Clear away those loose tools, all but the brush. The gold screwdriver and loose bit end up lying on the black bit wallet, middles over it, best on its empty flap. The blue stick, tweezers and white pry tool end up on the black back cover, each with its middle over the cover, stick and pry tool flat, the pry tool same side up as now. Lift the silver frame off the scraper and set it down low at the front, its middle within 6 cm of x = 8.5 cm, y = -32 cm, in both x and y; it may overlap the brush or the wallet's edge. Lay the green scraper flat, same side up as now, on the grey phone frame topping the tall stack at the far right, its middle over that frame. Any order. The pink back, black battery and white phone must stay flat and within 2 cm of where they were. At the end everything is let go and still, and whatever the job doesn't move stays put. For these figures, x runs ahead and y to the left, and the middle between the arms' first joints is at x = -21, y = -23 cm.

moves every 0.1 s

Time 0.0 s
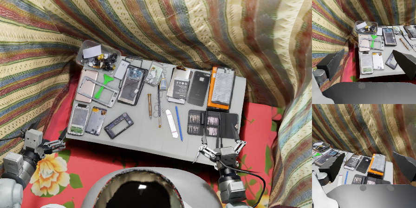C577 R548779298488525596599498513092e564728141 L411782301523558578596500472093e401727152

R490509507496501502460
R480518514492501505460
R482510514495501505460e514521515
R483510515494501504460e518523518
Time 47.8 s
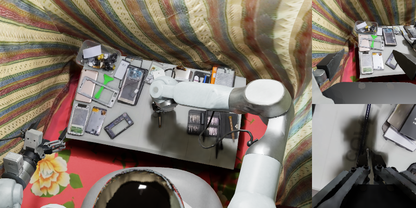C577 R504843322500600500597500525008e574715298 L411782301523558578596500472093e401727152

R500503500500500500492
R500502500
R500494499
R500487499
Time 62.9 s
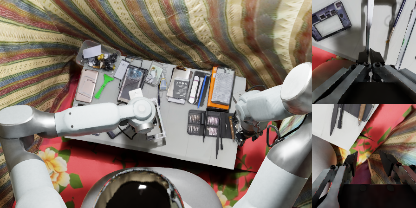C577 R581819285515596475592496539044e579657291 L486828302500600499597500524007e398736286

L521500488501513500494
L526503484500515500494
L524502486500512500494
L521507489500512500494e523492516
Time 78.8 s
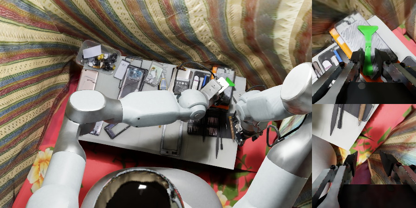C577 R581819285515596475592496539044e579657291 L562830341546580539565500424026e444737298

L501492500
L500484500
L492473494500500500519
L483467487500500500519
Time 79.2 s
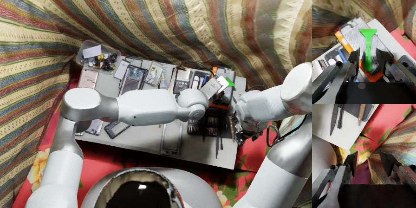C577 R581819285515596475592496539044e579657291 L559823340545580540565501424036e440735299

L480463480499500499513
L480460476
L490474484
L500490493
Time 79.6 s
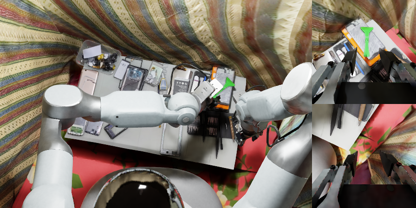C577 R581819285515596475592496539044e579657291 L553811334546580539565500424044e430731300

hold
hold
hold
hold
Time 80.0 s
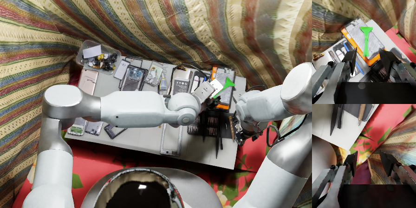C577 R581819285515596475592496539044e579657291 L553811334546580539565500424044e430731300

hold
hold
hold
hold
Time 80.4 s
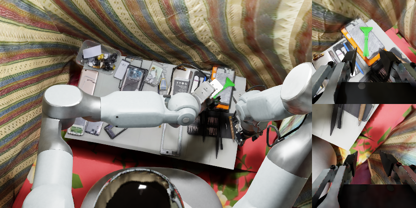C577 R581819285515596475592496539044e579657291 L553811334546580539565500424044e430731300

hold
hold
hold
hold
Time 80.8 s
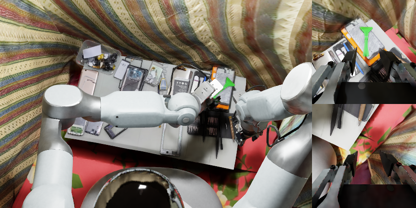C577 R581819285515596475592496539044e579657291 L553811334546580539565500424044e430731300

done
